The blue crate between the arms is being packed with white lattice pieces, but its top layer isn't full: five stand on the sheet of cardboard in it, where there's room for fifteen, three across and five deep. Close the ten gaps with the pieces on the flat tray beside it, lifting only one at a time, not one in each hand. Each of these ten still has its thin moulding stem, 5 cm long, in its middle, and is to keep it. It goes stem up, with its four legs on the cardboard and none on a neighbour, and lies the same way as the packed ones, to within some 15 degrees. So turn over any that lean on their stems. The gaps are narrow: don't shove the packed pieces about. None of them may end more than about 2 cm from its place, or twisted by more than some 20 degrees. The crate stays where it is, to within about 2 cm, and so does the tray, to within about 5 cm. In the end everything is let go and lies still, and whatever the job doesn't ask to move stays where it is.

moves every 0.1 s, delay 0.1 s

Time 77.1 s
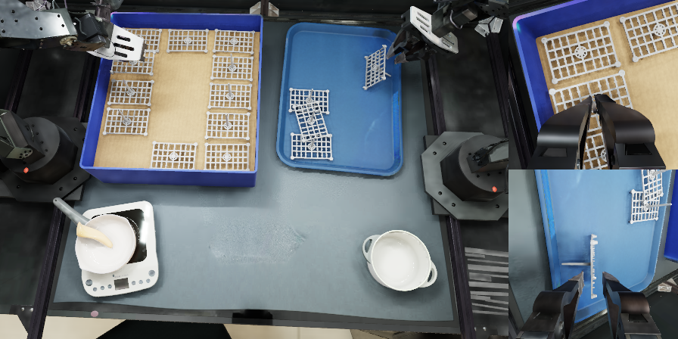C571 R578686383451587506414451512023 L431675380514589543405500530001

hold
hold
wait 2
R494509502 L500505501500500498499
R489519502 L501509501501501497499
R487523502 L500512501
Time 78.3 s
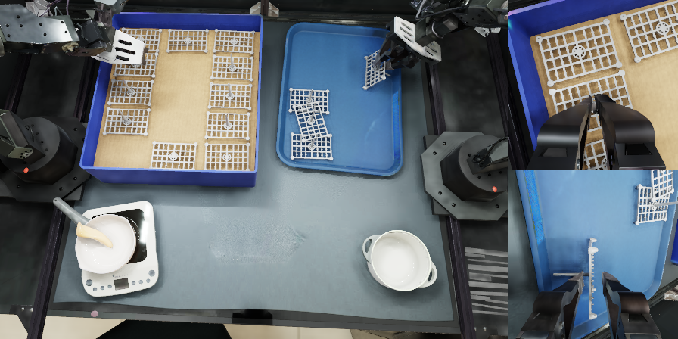C571 R573694384451587506414451511023 L431679380516588544405502531001

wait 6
R500499500500500501495
R500499500501500501495
hold
hold
hold
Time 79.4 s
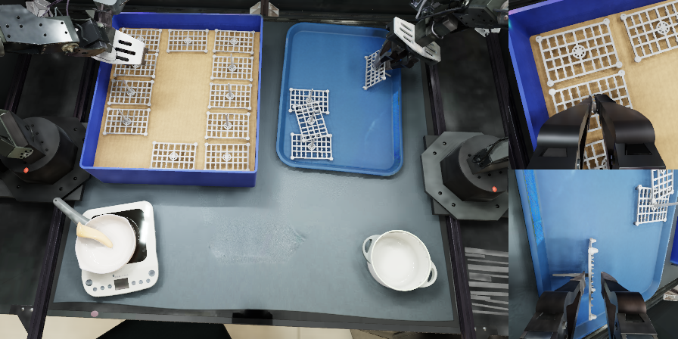C571 R573694384450587506414450511019 L431679380516588544405502531001

hold
L500500499499500500524
L500499499499500500524
R501499501500500500481 L500490498500500500517
R501500501500500500481 L500481497
R501499501500500500493 L503473497
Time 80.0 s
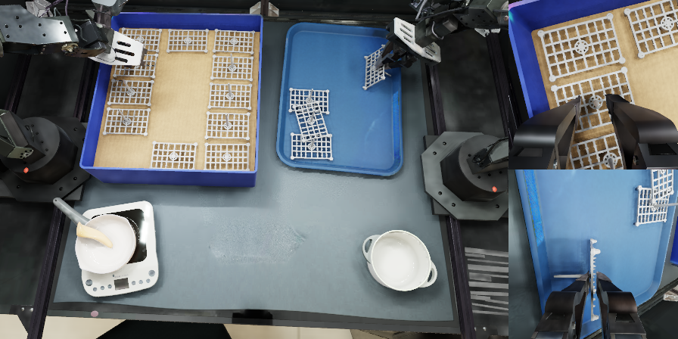C571 R573694384450587506414450511002 L429679379514589543404501529023

L506469496501502498500
R499484501 L513465493500508495500
R499469500 L519463490499512493500
R487454493506494498498 L524462488498515491500
R475448485511487496498 L525463487498515490500
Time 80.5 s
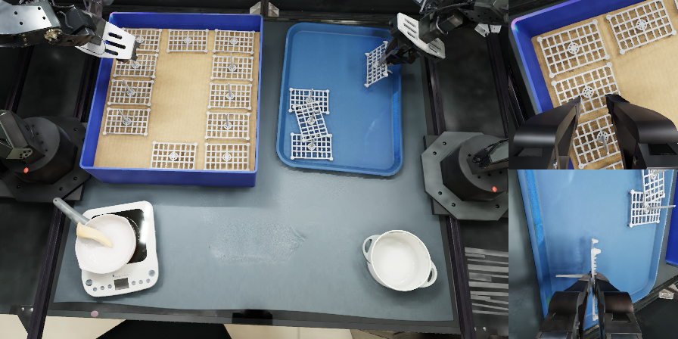C571 R573686383451587506414451511002 L433667375523589538409506541023

R458455474519477492498 L528466487498517489500
R450464468523470490498 L531468487498519488500
R448475467527467489498 L532470486497520487500
R450480470528467489498 L532471486497520487500
R453483474528467489498 L532473487497520487500
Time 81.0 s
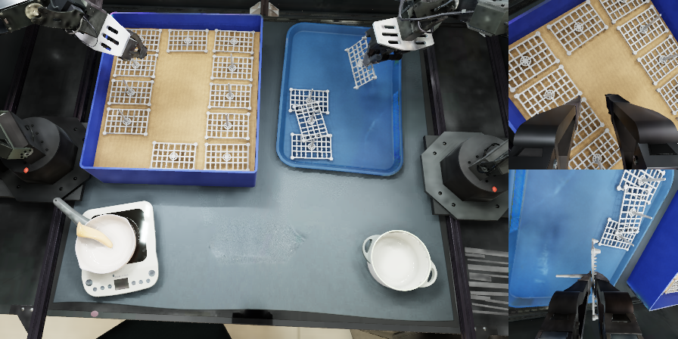C571 R555672369461591517413470461002 L444657367545586523427521565023

R454483475528466489498 L532474488497520487500
R456484476529466489498 L532476488496520487500
R456486476529467490498 L532476487496520487500
R455487476528467490498 L533476487496521487500
R455487476528467489498 L533476486496521487500
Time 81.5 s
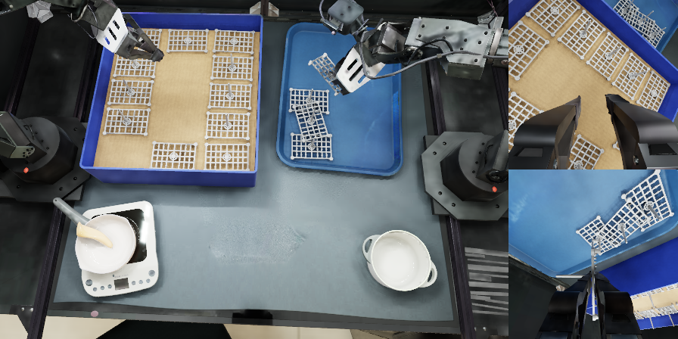C571 R537667359465587535443510418002 L456651360561579500456534583023

R455486475528467489498 L534475486496520487500
R454485473528467489498 L534475485496520487500
R453485472528467489498 L535475484496520487500
R452485470527467490498 L535474483496521487500
R450484468527467490498 L535477481497518488500
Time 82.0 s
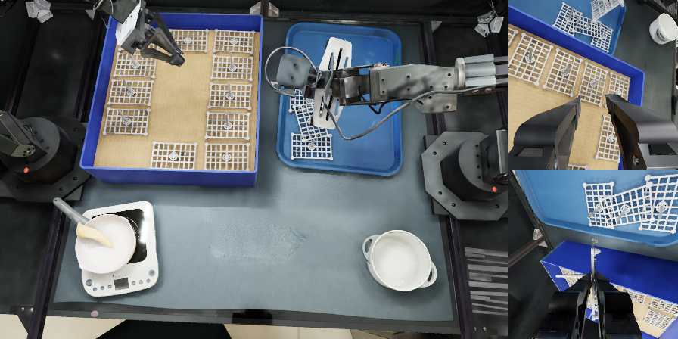C571 R519662348460577549494552415002 L469645354568568474489545589023

R448483466527467490498 L534479480497516489500
R447483465525470491498 L533481480498513490500
R448483465522474493498 L531483481499512491500
R455485469516481496498 L526489483500509493500
R462487474512486497498 L521493485500505494500
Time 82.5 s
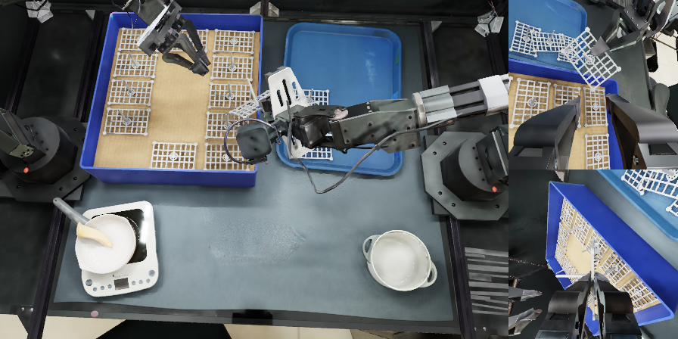C571 R499657335449567554537574444002 L481643346567561458509549587023

R476490483506492499498 L517497488501502495500
R487492491503496501498 L515499489501501496500
R494494495 L510499491501502497500
R495495496 L505496494500501497500
R495495496 L503494496500501497500
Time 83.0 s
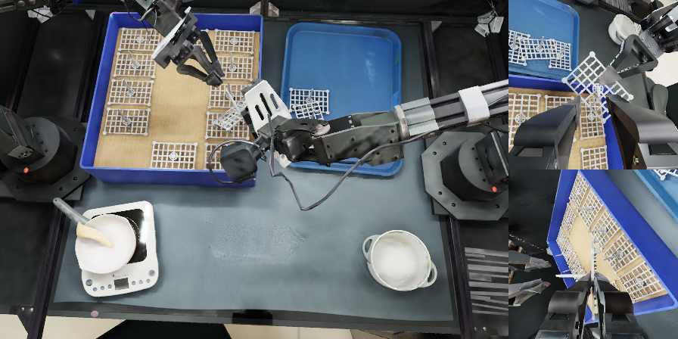C571 R494655332447565555542576450002 L485645343568560457511549587023

R495495496 L503493497501501497500
R496496496 L502493497501501497500
R497498496 L502493497
R498499498 L502493497
L501494498
